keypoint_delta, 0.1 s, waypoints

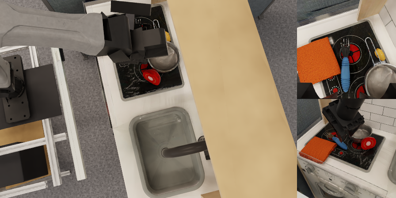R -44 730 250, 7 87 49, 99 -2 -12, 42. Camera 793, 0 99 17, 100 0 0

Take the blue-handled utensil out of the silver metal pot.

R495512503486499500495504499
